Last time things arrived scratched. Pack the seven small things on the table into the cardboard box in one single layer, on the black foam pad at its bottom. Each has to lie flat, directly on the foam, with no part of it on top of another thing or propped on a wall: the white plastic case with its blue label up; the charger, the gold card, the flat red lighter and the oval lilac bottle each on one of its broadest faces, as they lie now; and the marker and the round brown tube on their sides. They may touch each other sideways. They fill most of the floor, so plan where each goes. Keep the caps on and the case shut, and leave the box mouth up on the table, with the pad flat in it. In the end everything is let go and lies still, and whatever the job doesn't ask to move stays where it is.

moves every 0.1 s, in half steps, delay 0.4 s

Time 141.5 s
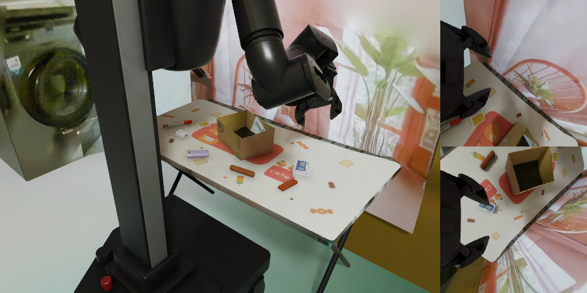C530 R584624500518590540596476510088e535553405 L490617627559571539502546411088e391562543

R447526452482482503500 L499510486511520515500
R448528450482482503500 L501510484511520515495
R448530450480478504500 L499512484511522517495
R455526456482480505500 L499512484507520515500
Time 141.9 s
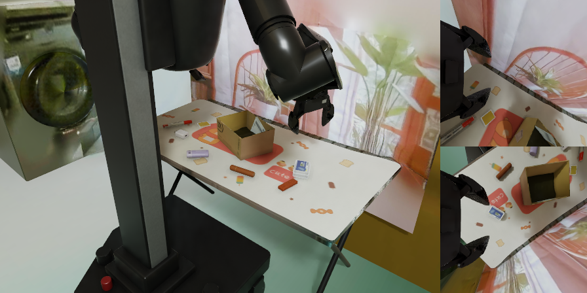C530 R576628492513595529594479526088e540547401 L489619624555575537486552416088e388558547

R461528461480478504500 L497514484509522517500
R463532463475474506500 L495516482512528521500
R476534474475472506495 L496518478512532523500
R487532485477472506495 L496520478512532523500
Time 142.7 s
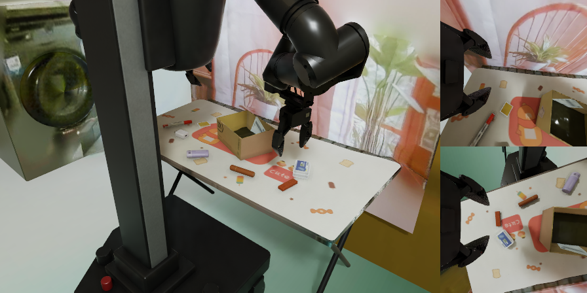C530 R560640477500600501581499559085e553541403 L489624617547583531445555437084e385550558

L493522481510532521494
L496522480509532519500
L496522480507534519500
L495520484509534519500
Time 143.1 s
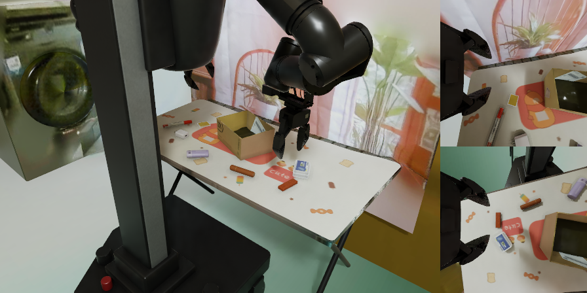C530 R560641477500600500579500561083e555542406 L488628612542587527427550454082e385547563

L495520488509534519500
L495522486507534519500
L495520490507534517500
L495520490505534516500
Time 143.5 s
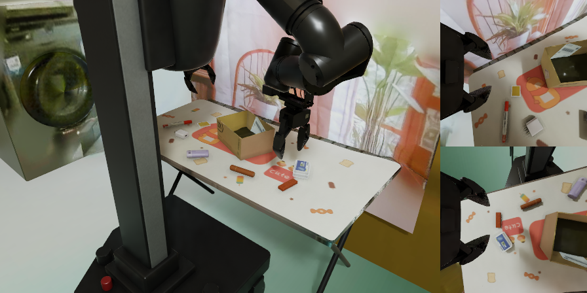C530 R560641477500600500579500561083e555542406 L487633607535591523410540480078e387545568

L495520490505534516495
L497518492505534516495
L497520490503534516495
L499518492503534514500
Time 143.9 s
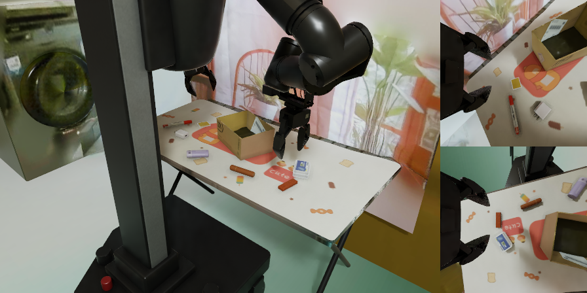C530 R560641477500600500579500561083e555542406 L487637604529594518404528505078e390544572

L498518494503536514500
L500520494503536514500
L500518496501534512500
L500518494501536512500
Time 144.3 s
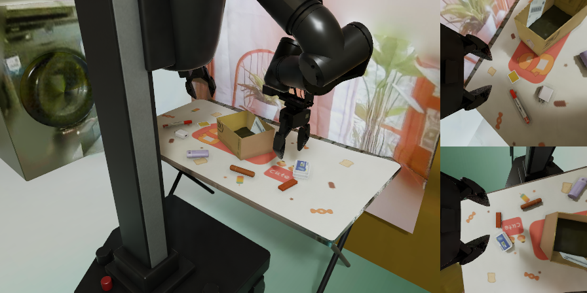C530 R560641477500600500579500561083e555542406 L486641601522597514406517530073e396544576

L500518498501536514500
L502518494499536514500
L502518498499536512495
L500518498497536510495
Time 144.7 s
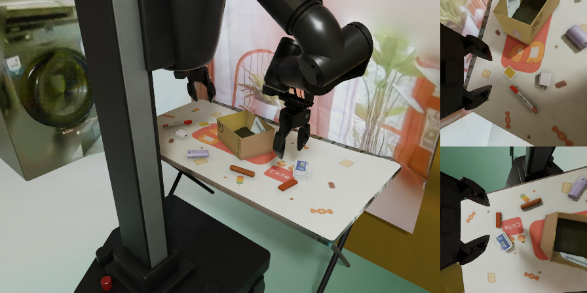C530 R560641477500600500579500561083e555542406 L485645599515598510417508555072e403544580

L500518498497536510494
L500518500497536512500
L502518498497536512500
L502516502497536510500
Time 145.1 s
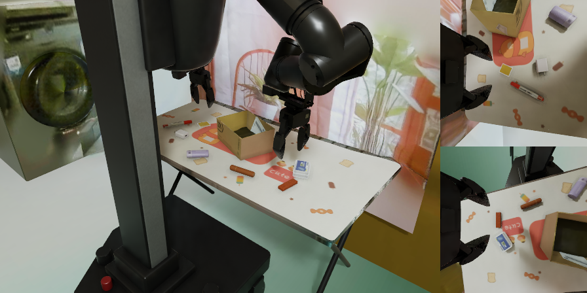C530 R560641477500600500579500561083e555542406 L485649598509599505434502575069e412545583

L500518500498524506500
L500518502500510504500
L498518500
L498516500500502502500
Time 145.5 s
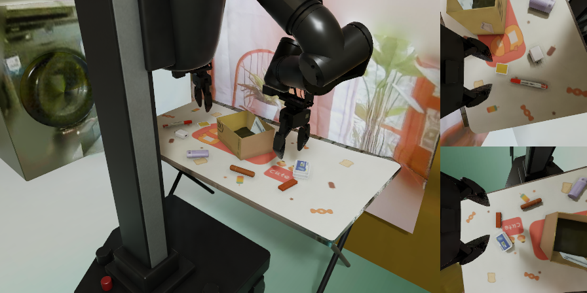C530 R560641477500600500579500561083e555542406 L485653597502600501456500590066e421544585

L498516502500504502500
L500514502
L502512502
L502508502
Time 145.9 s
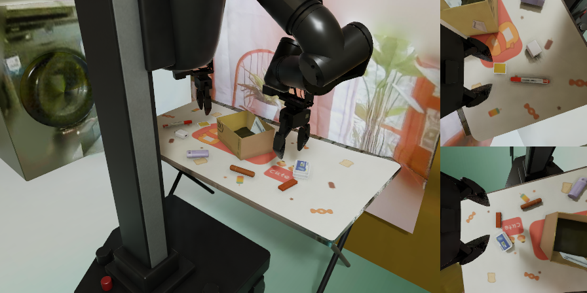C530 R560641477500600500579500561083e555542406 L485657597500600500461500592066e426544585

hold
hold
hold
L499524482500502500500
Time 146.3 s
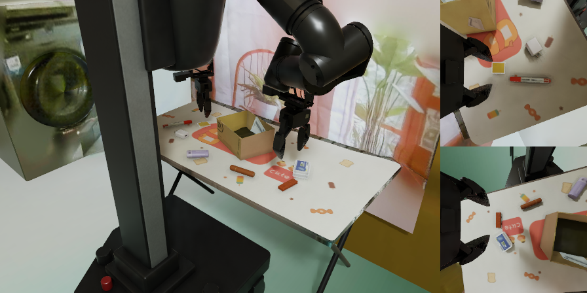C530 R560641477500600500579500561083e555542406 L485659597500600500462500593066e427545585

L499546462
L493540459
L493528481
L498524500
L498516498500500500468
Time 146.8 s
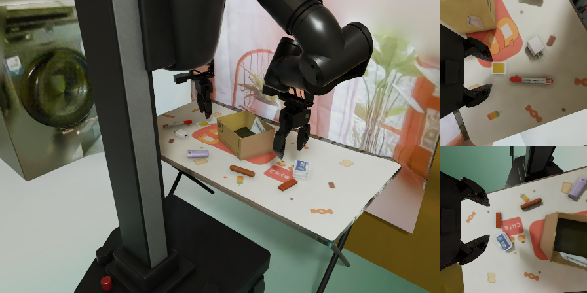C530 R560641477500600500579500561083e555542406 L486663594500600501463500593066e428546584

L496506498500500500468
L498502500500500500475
L498500500500502500491
L498500500500502500492
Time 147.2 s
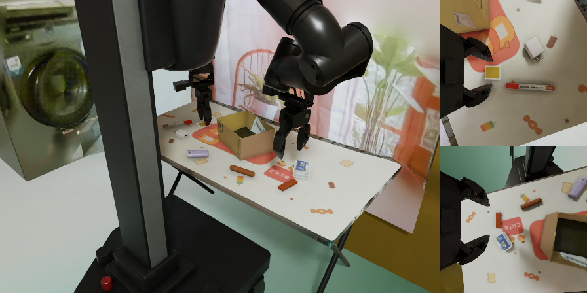C530 R560641477500600500579500561083e555542406 L485667592500600500463500593063e429548582

L498500500500500500492
L498500500500500500492
L498476500
L500452498
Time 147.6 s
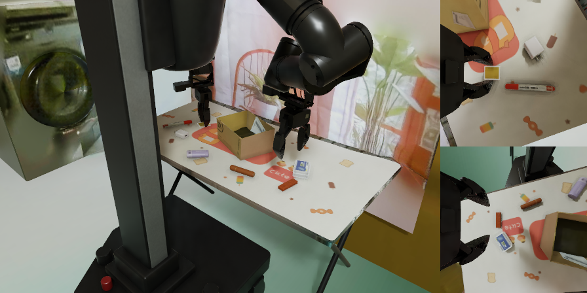C530 R560641477500600500579500561083e555542406 L485668592500600500464500593043e429548582

L518428479500498498490
L533414462
L547418441498498496490
L551426436500496496490
L554434426500496496490
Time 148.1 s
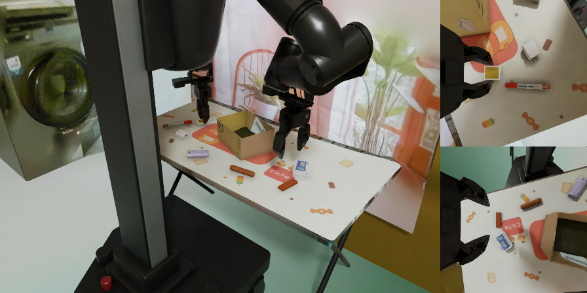C530 R560641477500600500579500561083e555542406 L485659591499600501462499593043e426547583

L556436424
L549452430498498496490
L547468437
L541476439500498496490
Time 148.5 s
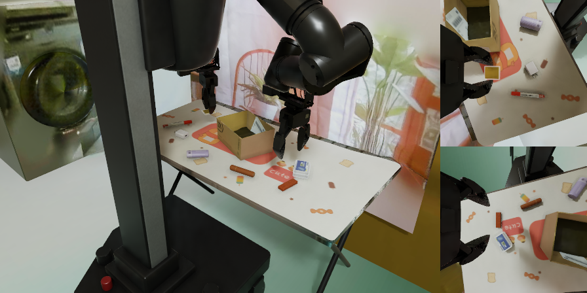C530 R560641477500600500579500561083e555542406 L494644578500600502460499591043e425548582

L543482437
L541490433
L543492433498498498490
L543496433
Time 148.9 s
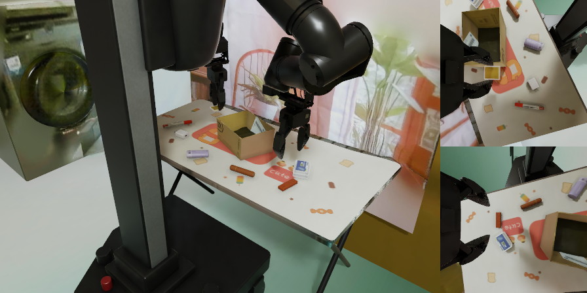C530 R560641477500600500579500561083e555542406 L502636567502600502458499591043e429551579

L543498433
L541500435500498498490
L541502437
L535502440
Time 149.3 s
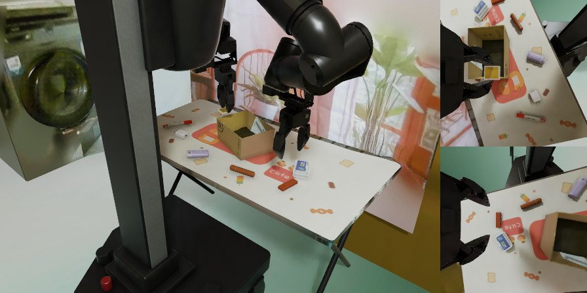C530 R560641477500600500579500561083e555542406 L511634553504600502456500590043e435556573

L530502452
L525502464500498498490e527498494
L518500475e518492503
L511506485
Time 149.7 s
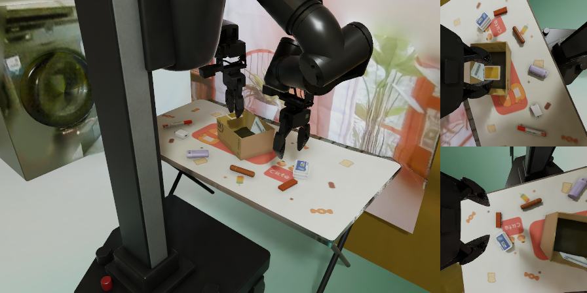C530 R560641477500600500579500561083e555542406 L519634541505600502455500589043e442559568

L509514487
L507516490
L505514492
L505512492
